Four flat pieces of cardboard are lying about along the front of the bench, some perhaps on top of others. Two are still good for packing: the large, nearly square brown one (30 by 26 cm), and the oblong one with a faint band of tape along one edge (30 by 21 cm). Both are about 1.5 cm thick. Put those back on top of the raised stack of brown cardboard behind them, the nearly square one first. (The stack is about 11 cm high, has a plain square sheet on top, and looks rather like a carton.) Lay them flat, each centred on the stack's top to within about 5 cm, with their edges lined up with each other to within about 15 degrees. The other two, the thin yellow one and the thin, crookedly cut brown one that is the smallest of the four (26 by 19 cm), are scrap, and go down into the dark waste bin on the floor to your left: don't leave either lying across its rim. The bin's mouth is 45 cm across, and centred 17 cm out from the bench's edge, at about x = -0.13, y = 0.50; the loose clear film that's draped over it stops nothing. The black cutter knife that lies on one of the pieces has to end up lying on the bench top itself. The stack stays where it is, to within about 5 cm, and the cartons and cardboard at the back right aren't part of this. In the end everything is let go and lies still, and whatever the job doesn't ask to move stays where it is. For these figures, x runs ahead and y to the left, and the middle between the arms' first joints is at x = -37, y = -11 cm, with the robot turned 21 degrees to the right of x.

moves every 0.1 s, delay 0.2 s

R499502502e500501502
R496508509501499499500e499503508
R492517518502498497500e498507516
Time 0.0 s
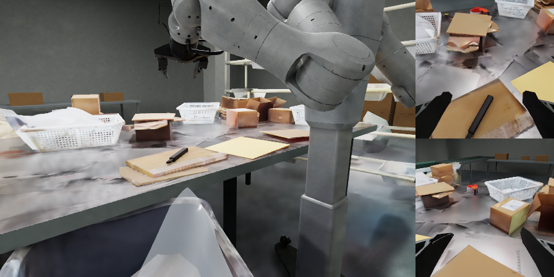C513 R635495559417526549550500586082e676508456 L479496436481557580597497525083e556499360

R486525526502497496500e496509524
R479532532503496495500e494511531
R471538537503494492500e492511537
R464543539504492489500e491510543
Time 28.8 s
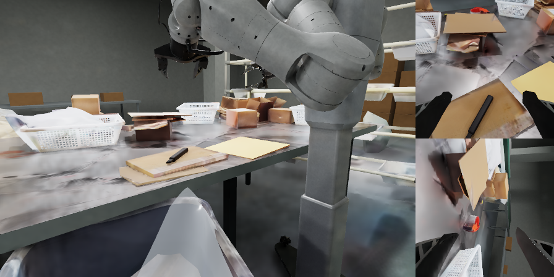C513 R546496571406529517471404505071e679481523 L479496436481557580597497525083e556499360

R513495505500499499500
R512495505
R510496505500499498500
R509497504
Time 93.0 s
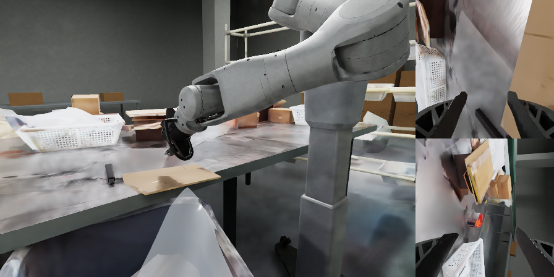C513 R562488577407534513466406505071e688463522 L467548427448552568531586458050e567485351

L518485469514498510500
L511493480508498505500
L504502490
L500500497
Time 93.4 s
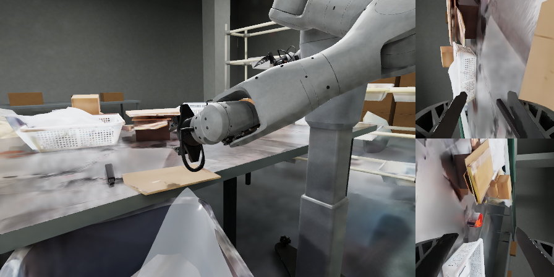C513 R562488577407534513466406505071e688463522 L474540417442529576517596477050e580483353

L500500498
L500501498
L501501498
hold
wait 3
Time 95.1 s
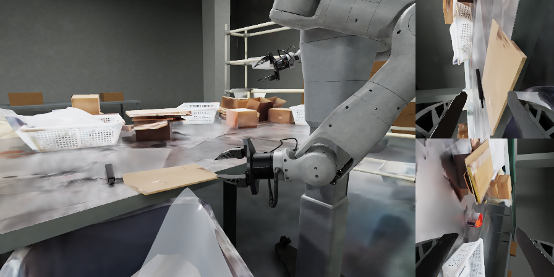C513 R562488577407534513466406505071e688463522 L505559409413517546516598492050e604481368

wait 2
L499505502501500502500
L498511502503500505500
L497515503504500506500
L496515504504500506500
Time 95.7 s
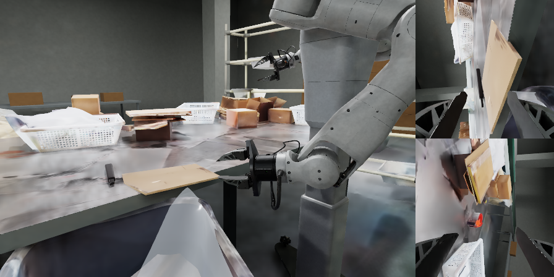C513 R562488577407534513466406505071e688463522 L506560408412515545513599493050e604483369

L496509504502501504500
L493508505502501503500
L490508506502501504500
L488509507502500504500
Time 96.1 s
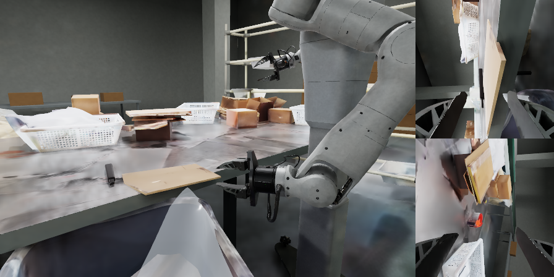C513 R562488577407534513466406505071e688463522 L505565409411507545506600497050e600491371

L487508507502500505500
L491505505502500503500
L489502505
L487499506
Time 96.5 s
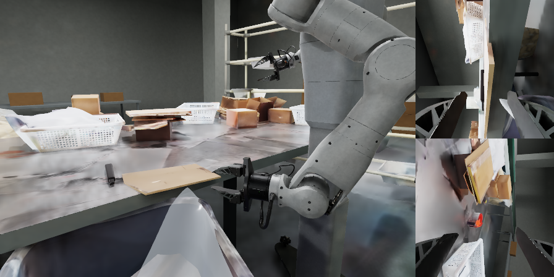C513 R562488577407534513466406505071e688463522 L502569411411501546501600500050e595497373

L485499507
L484497508
L484497508
L485497507
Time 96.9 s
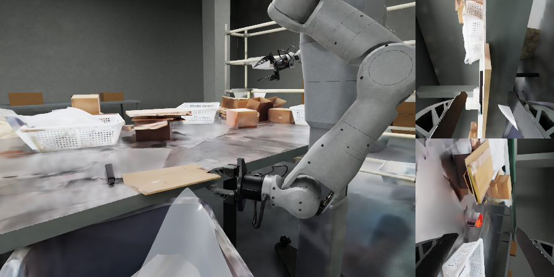C513 R562488577407534513466406505071e688463522 L498569413411501546501600500050e593499374

L491498504500500501460
L495498501500500501460
L497498500500500501464
L498498500500501501483
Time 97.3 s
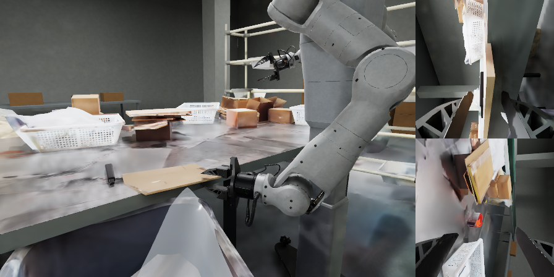C513 R562488577407534513466406505071e688463522 L494569415411501546501600500027e592501375

L498499500
L498499500
L498499500
L497480491499499498498
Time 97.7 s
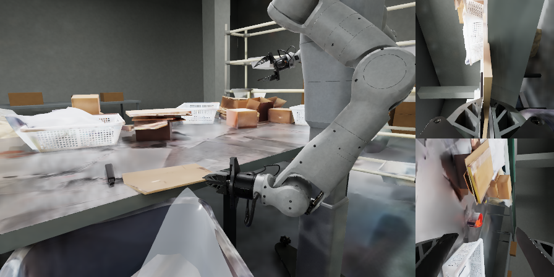C513 R562488577407534513466406505071e688463522 L494569415411500546500600500003e592500374

L495462481499498497498
L494460464498497496498
L492469455496496493498
L491470451495495492498
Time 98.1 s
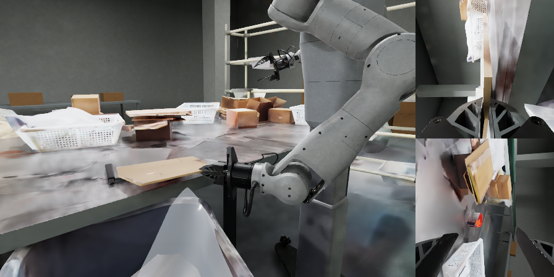C513 R562488577407534513466406505071e688463522 L491560411410503544503600500003e595494370

L491469452496496493498
L491470452496496493498
L490470452496496493498
L489469453496496493498
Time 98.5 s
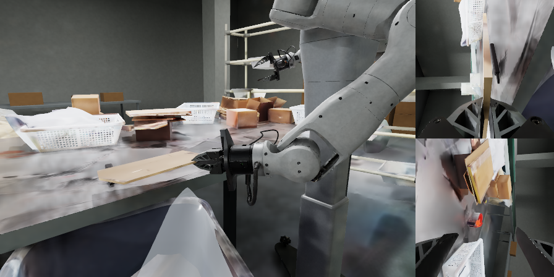C513 R562488577407534513466406505071e688463522 L487548392409515538514599496003e600480363

L489470453495497493498e511477500
L490469454495497493498e511483504
L489467450496494494498
L494480471497497497498
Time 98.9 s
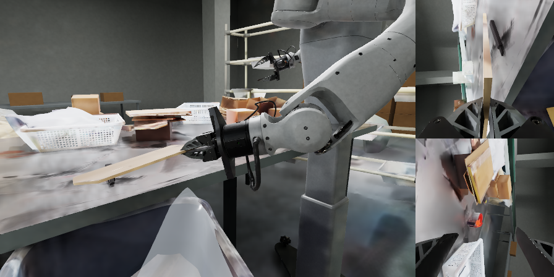C513 R562488577407534513466406505071e688463522 L483537373409526533525596493003e603468360

L499493492e501497500
Le502503503
hold
hold
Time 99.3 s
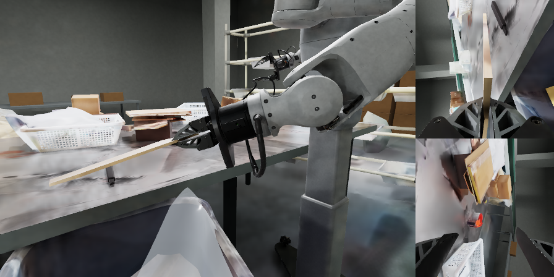C513 R562488577407534513466406505071e688463522 L481530363409531528529595491003e604464360

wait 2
L499510499498500498498e498504500
L496534495493499493498e493516499
L492563488486497488498e485530498
L488581486482496485498e478541499
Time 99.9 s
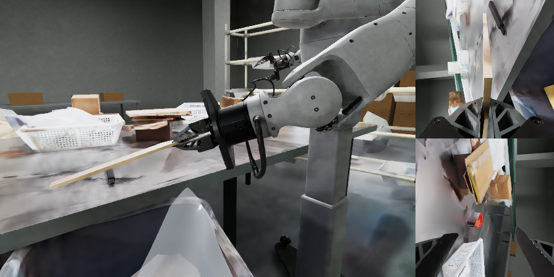C513 R562488577407534513466406505071e688463522 L481534363410534527532594488003e603467360

L485586485480495484498e472547502
L483579484480494485498e469548505
L482565485482493488498e470543508
L483546489486494491498e474534508
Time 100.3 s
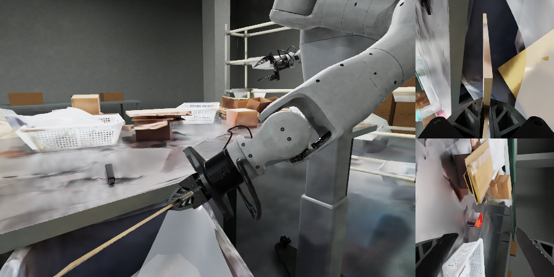C513 R562488577407534513466406505071e688463522 L478566354420560507554577466003e595481360

L488526496492496495498e482521506
L493510500497499499498e492509502
L498503500
hold
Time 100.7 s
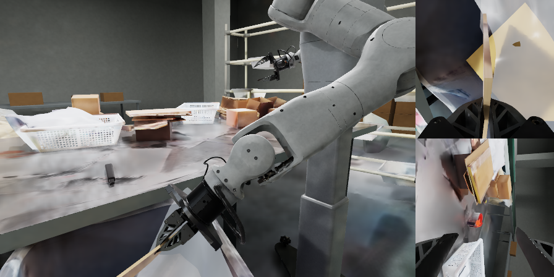C513 R562488577407534513466406505071e688463522 L473582349427568490565564459003e587493363

hold
hold
L499500500500500500540
L500500500500500500540
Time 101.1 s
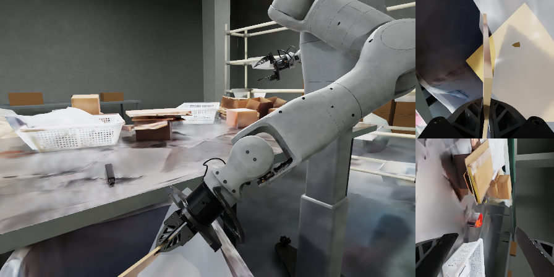C513 R562488577407534513466406505071e688463522 L473583349427568490565563458003e587493363

L500501500500500500540
L500501500500500500527
L500501500500500500514
L500500501500500500505
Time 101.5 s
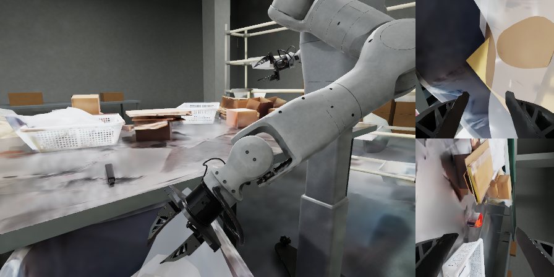C513 R562488577407534513466406505071e688463522 L473583349427568490565563458050e586493363

hold
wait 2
L514483502
L527466503
L525453497500499499491
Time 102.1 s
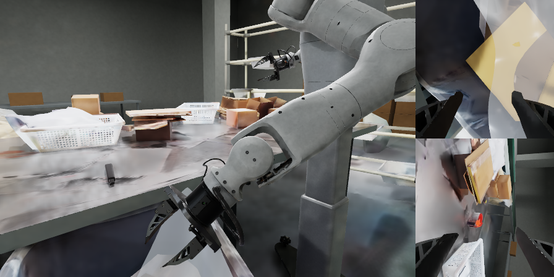C513 R562488577407534513466406505071e688463522 L473581350427568491565564458059e588492363

L515448495499499499491
L507443496499500500494
L507444497
L505466496e514488505
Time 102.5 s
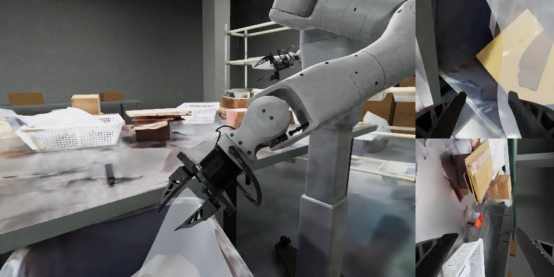C513 R562488577407534513466406505071e688463522 L480563352428568491565564459051e598482363

L503488496e508500506
L502500497
L500499499
hold
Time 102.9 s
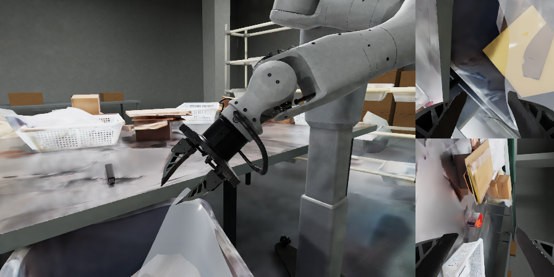C513 R562488577407534513466406505071e688463522 L481552351428569491566563458050e602477363

hold
hold
hold
hold
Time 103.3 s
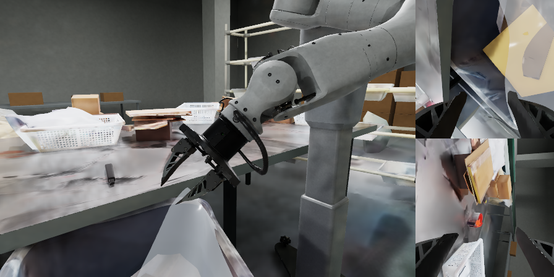C513 R562488577407534513466406505071e688463522 L482552351428569490566563459050e603477364

hold
hold
hold
hold
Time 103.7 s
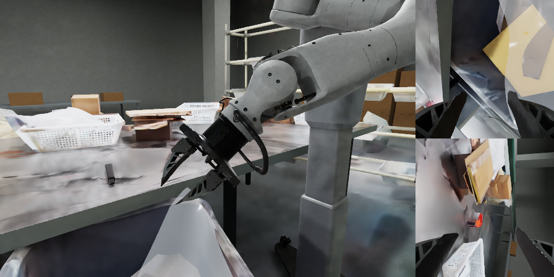C513 R562488577407534513466406505071e688463522 L482552351428569490566563459050e603477364

hold
hold
hold
hold
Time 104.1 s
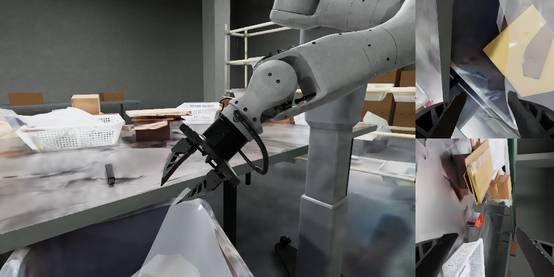C513 R562488577407534513466406505071e688463522 L482552351428569490566563459050e603477364

done
